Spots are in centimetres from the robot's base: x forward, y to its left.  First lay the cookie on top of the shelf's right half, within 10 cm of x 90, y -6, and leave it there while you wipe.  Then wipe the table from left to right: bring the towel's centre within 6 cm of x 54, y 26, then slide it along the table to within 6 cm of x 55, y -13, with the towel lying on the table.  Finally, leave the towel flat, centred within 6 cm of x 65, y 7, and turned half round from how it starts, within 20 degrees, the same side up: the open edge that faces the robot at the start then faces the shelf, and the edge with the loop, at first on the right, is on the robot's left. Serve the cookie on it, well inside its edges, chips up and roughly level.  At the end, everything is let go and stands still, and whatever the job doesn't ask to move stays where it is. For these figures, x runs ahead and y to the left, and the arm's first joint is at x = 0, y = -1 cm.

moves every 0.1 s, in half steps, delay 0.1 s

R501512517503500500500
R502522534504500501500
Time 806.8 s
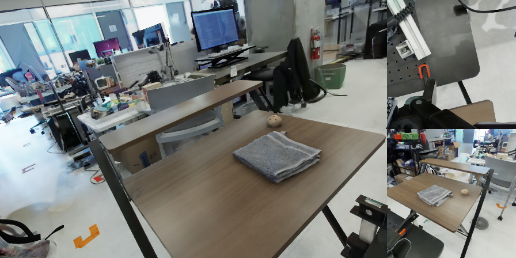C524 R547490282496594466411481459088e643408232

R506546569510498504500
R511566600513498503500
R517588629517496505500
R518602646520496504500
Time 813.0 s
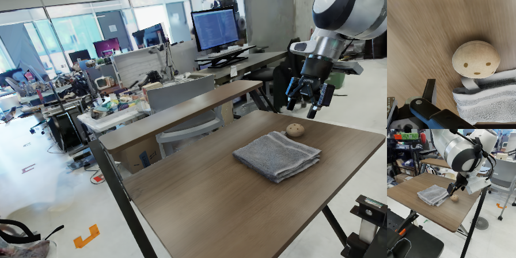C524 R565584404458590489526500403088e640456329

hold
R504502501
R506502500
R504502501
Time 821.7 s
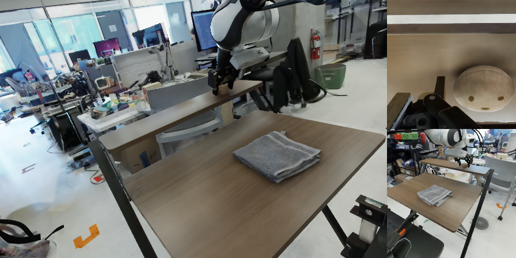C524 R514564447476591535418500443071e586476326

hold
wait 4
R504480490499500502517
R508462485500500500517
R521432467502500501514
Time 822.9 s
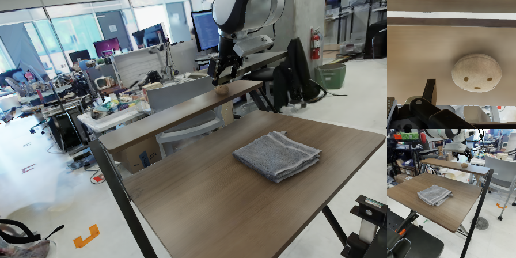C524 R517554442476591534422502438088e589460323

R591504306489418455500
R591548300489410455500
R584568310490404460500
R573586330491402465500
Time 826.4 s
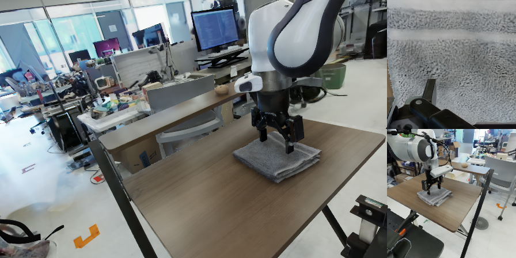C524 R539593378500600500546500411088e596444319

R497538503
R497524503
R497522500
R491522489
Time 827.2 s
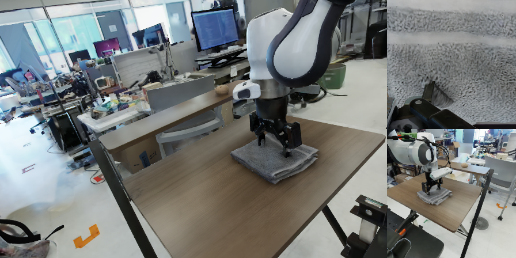C524 R537596377500600501546501411088e593447320

R427520386
R425518373
R425516367
R428514367
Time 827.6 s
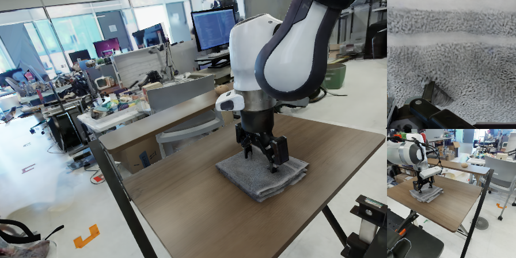C524 R523597364499600501546502411088e586447315

R429514369
R429514371
R428514376
R426516381
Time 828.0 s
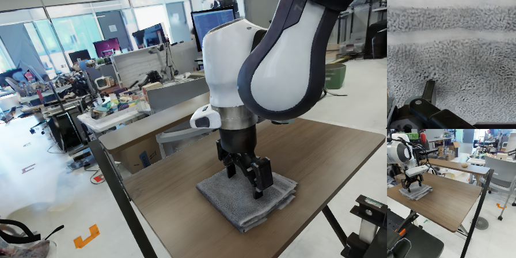C524 R509597346499600501547502412088e578446309

R426516387
R432516405
R440516423
R457516446
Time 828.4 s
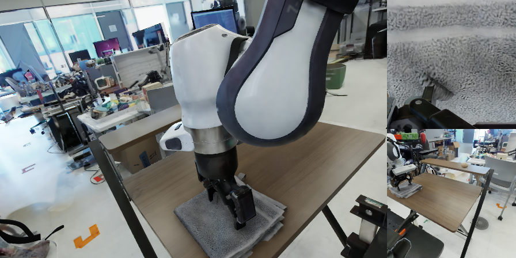C524 R498596331499600501547502412088e571446302

R472518465495504496500
R489518479495504496500
R499518489495504496500
R505518491495504496500
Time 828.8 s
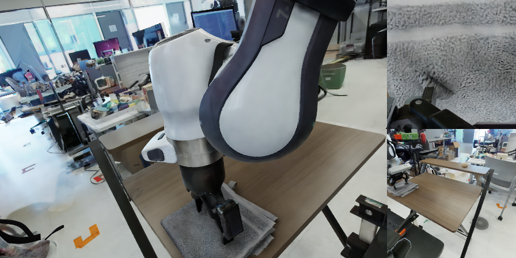C524 R491596325498600502547503412088e567447299

R505516491495502496500
R505516491495502496500
R505516491495502496500
R505516491495502496500
R505516491495502496500
R505516491495502496500
R505516491495502496500
R505516491495502496500
R505516491495502496500
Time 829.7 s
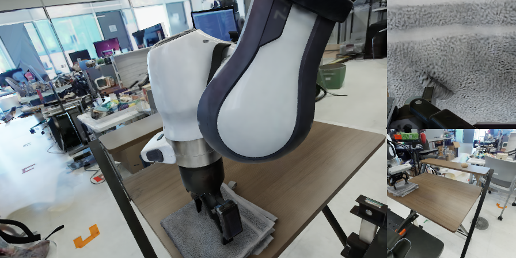C524 R491597325499600502547502412088e567448299

R505516491494502498500
R520514502494502498500
R533512513494502498500
R562508533494502498500
R588506551
R619504570
R640504577
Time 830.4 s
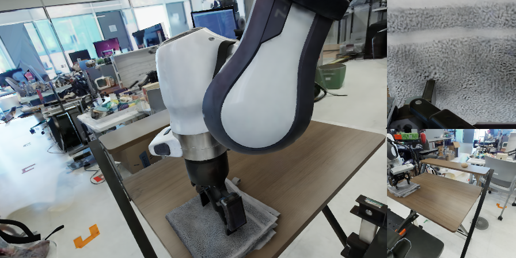C524 R495597330499600502545502411088e570447301

R650504581
R651504577
R649502573
R648502568
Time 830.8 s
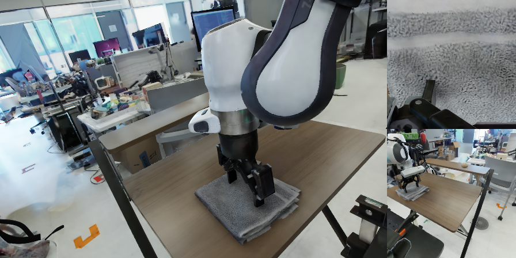C524 R512597345499600501544501410088e579445308

R646502567498494499500
R643502567498494499500
R640500567498494499500
R639498569498494499500
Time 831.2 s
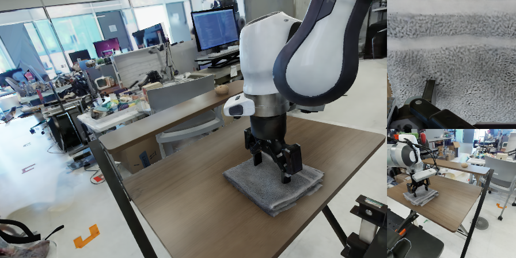C524 R531597358500600501544501410088e588443314

R638498568497494500500
R636498566497494500500
R633498567497494500500
R627498564497494500500
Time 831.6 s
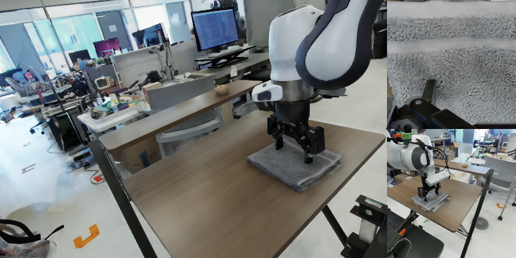C524 R550597372500600501544501410088e598442319

R611498555497494500500
R594498548497494500500
R566498534497494500500
R544500523497494500500
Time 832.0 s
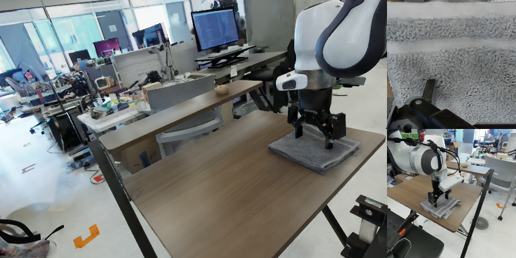C524 R567597382500600501544501410088e607443322

R520500510497494500500
R507500501494494500500
R503498497494494500500
R503498497496494502500
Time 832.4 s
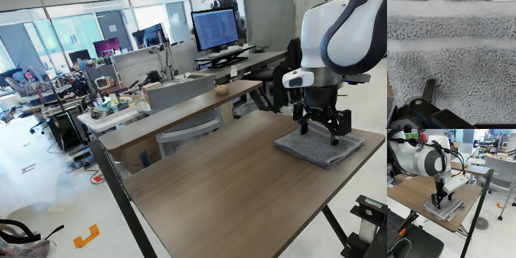C524 R571597384500600501544501410088e610443323

R503498497496494502500
R503498497496496502500
R503498497
hold
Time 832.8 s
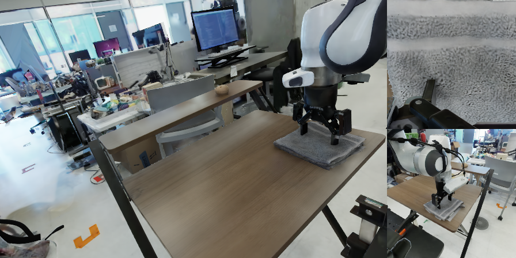C524 R571597384500600500545500411088e611443323

hold
hold
hold
hold
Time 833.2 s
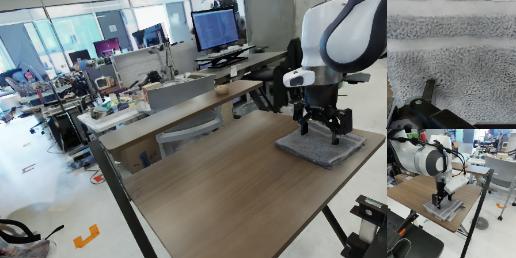C524 R571597384500600499546500411088e612443324

R493506499501502498500
R487514497501506498500
R473514495501520498500
R458512493501536498500
R443512490501560498500
R431512487501578498500
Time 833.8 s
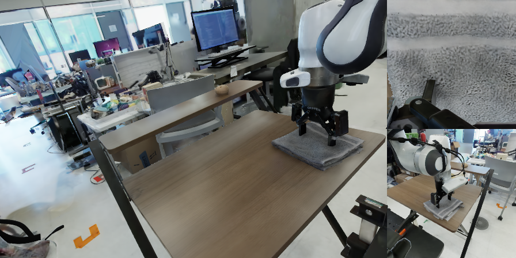C524 R568597384499600499537500407088e609444323

R418512487501598498500
R411512486501610498500
R406514486501618498500
R406514486501622498500
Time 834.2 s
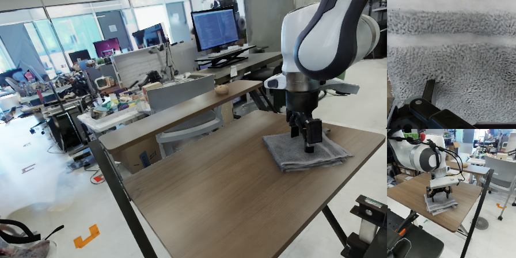C524 R556597381499600499490499400088e599444321

R406514486500624497500
R404514488500624497500
R404514488500624497500
R406514489500624497500
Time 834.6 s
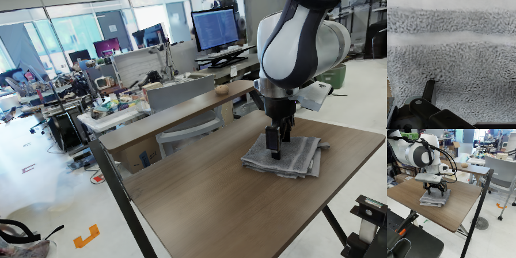C524 R541597378499600499434499424088e587446315

R410514490501626496500
R416514493501626496500
R423514494503626497500
R429514496503624497500
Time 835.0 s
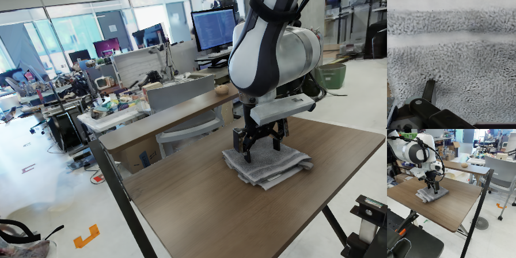C524 R527597376499600499403499477088e575450309

R443514498501624498500
R455514500501624498500
R470514503501626498500
R483514504503626497500
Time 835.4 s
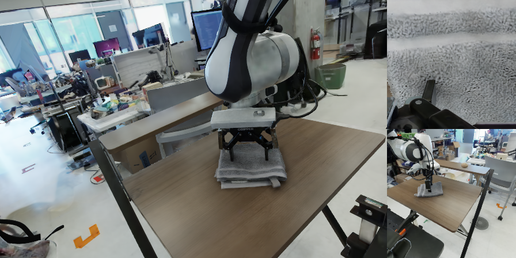C524 R519597375499600499408500538088e567453303

R492514506503618497500
R496514505503610497500
R500514503503594497500
R502514504501578498500
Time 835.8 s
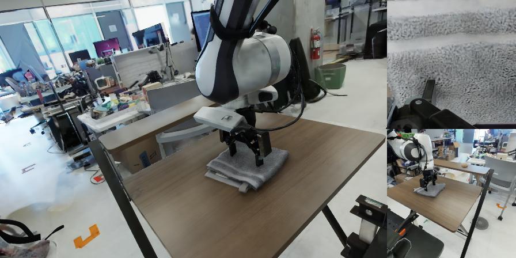C524 R517597375500600499443500582088e563455299

R503514503501556498500
R503514503501540498500
R504514501501526498500
R503514500501518498500
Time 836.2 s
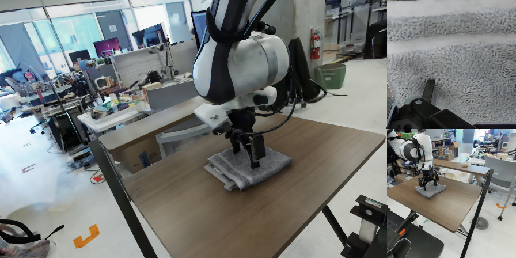C524 R517597375500600500466500594088e562456297

R503512500501512498500
R503512500501510498500
R503512500501508498500
R503512500501506498500
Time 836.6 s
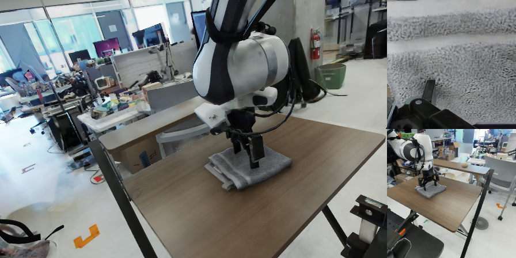C524 R517597376499600500470500595088e561456297

R503512500500506497500
R503512500
R503512500
R503512500
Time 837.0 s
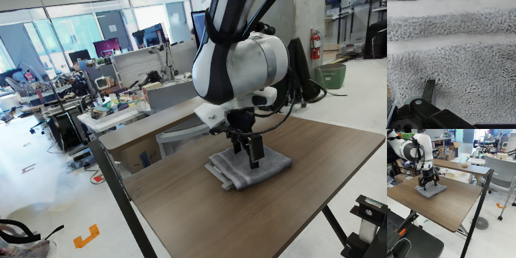C524 R517597376500600499471501596088e561456297

R503512500
R503512500
R503512500
R503492500
R502470501
R501434508503496500500
R498398514504486501500
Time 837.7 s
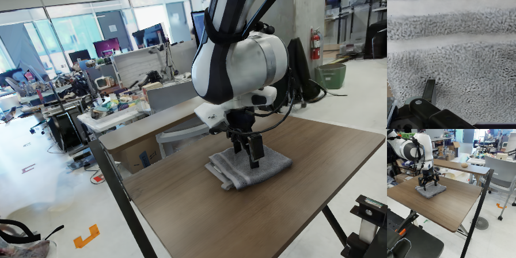C524 R517597376501600499471501596088e561456296

R497362537509458502500
R501336554513430503500
R506326566516412503500
R512326569516404503500
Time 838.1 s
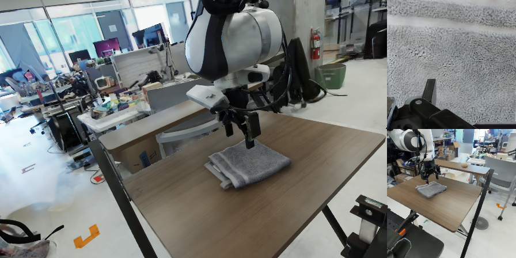C524 R515582383500600506451495587088e564450295

R516344575516400503500
R514360578516398503500
R509388590518398500500
R502408603524400497500
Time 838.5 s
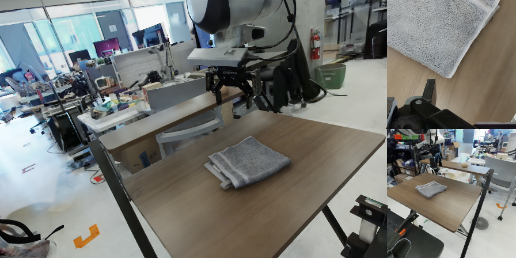C524 R516561397494599513415488552088e571441298

R498434621529400494500
R494454634535402493500
R491478649539402492500
R491498662542402492500
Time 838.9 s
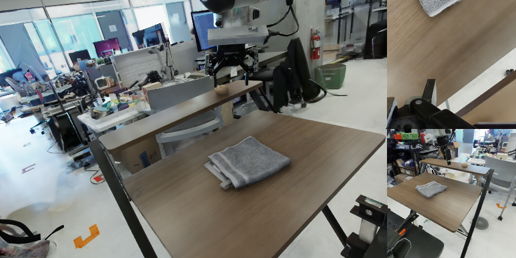C524 R518552413488597521401488502088e578442305

R489508658541410493500
R486510653538418493500
R484504622531436495500
R481494598525452498500
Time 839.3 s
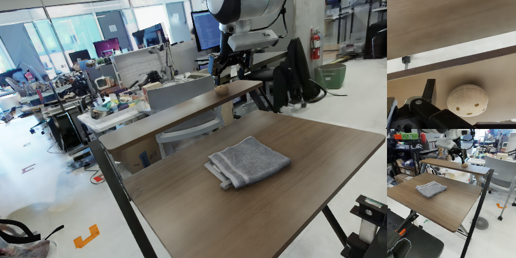C524 R519555433481594529409495458088e583452316

R479488564518470500500
R478482540514482502500
R480480523510490501500
R484480515510494501500
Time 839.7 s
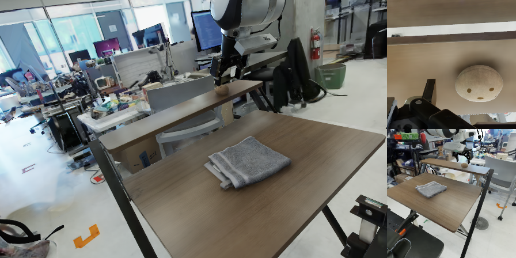C524 R519556441477592532416498445088e585460321

R487480512508494499500
R489482512507496501500
R492484509506496500500
R496490507
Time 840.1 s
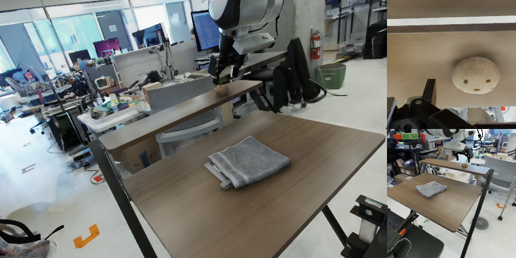C524 R517554442476591534417499444088e585461321

R500496503
hold
hold
hold
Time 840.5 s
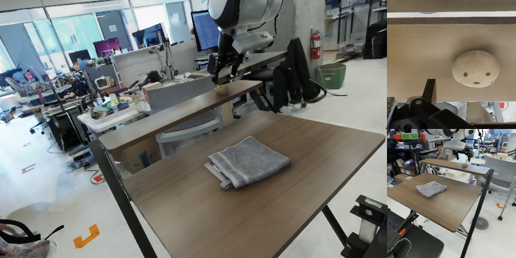C524 R517554443476591535418500443088e585461321

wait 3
R496516505
R492530512
R487548521
R482560527
R481556528
R483546525
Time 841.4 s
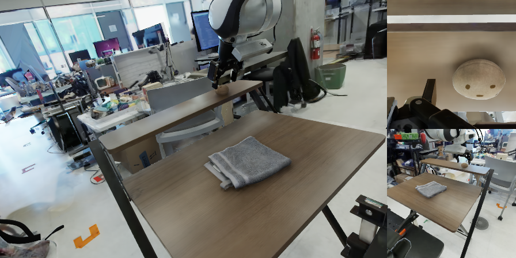C524 R516560445476591535418500443088e584467323

R486526519
R489510512
R492500506
R495496503
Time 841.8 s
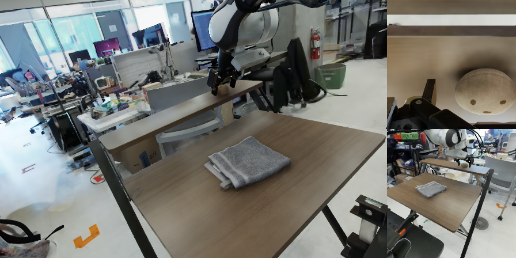C524 R514565447476590536418501442088e584475324

R496496499
R497498497
hold
hold
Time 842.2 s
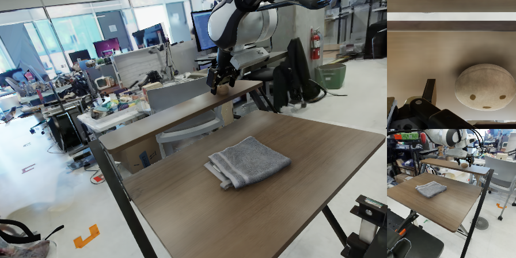C524 R514564448476590535418500442088e584477324

hold
hold
hold
hold
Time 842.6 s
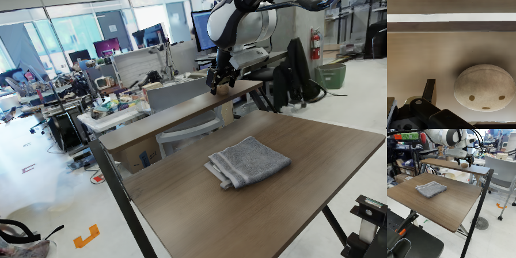C524 R514565448476591535418500443088e584477324

hold
hold
R500498500500500500460
R500498500500500500460
R500498500500500500460
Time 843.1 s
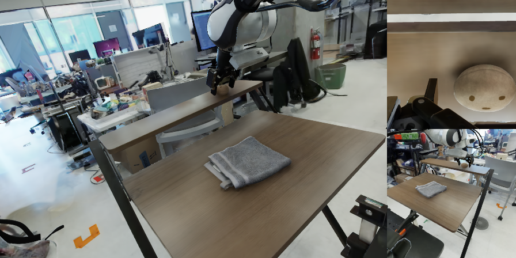C524 R514565448476591535418500443080e584477324

R498500499500500500460
R500500497500500500460
R501500498500500500460
R501500498500500500460
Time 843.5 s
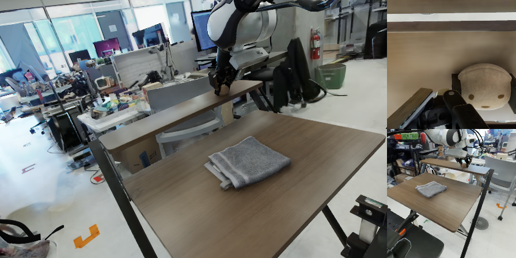C524 R514565448476591535418500443045e584477324

R501500498500500500460
R501500498500500500460
R500500497
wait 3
R502480494
R506460490
R512438460
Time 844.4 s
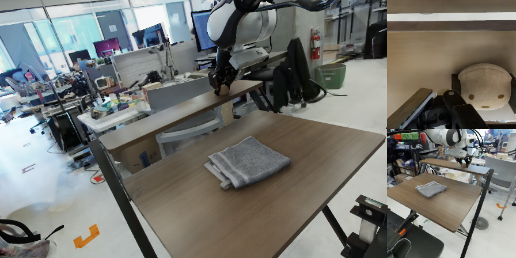C524 R514564448476591535418500443045e584476324

R517420429
R517438374
R520460326
R531512280491500495490
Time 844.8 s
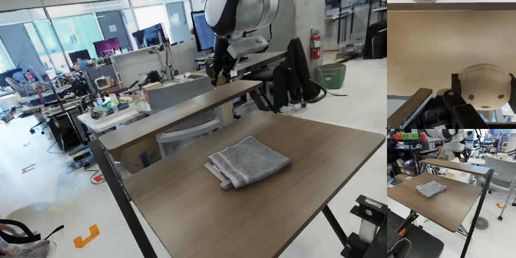C524 R510550444473587540418501443045e583462320

R558586237481502488490
R586670214473504482490
R609722210472504481490
R616738226475506480490
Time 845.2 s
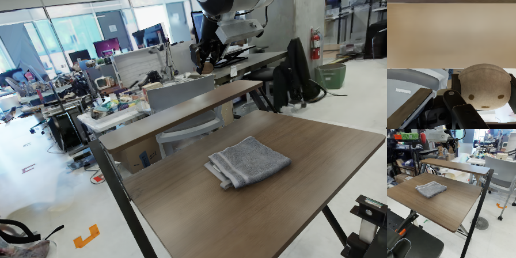C524 R502542422468585542419499441045e581442309

R602708260482506484490
R569642321492504491490
R533586375
R514556430
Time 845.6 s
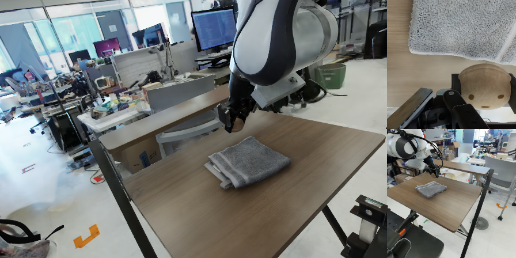C524 R514576385476591533419500441045e577439303

R508548464503504503490
R505550491505506504490
R502554504505506504490
R498552511505504504490
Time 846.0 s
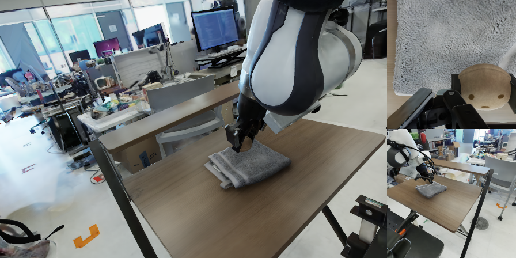C524 R516584375477592533419500441045e574441301

R492548515505504504490
R488532519505504504490
R485516524505504504490
R483506525503504505490
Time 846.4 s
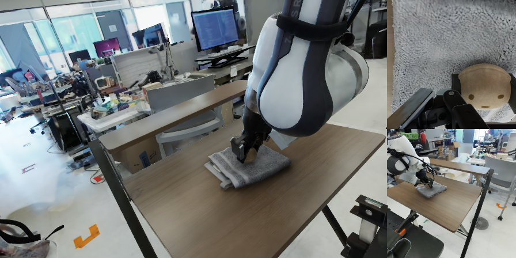C524 R518591373477592533419501442045e572446303

R483500525503504505490
R485498524503504505490
R486500522502504504490
R488502519
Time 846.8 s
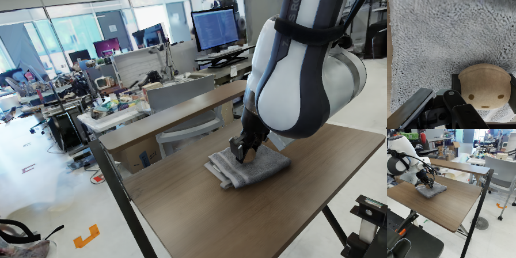C524 R517591374476591534418500442045e571447303

R492504515
R498504509
R500502503
hold
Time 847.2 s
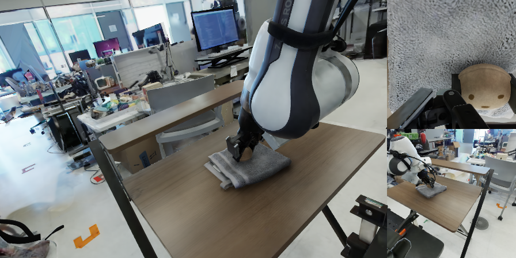C524 R515591376476591535417499444045e571448304

hold
hold
hold
hold
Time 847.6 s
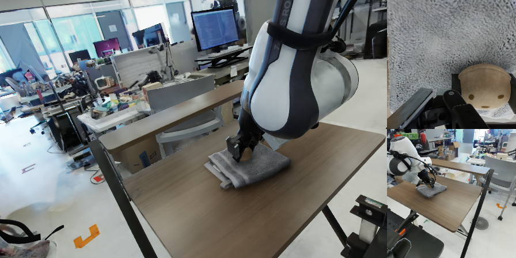C524 R515591377476591535418500443045e571448304

hold
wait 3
R501498498500500500526
R501498498500500500526
R501498498500500500526
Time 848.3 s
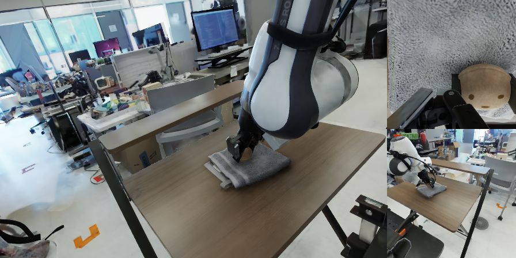C524 R515591377476591535418500443048e571448304

R501498498500500500520
R501498498500500500510
hold
hold
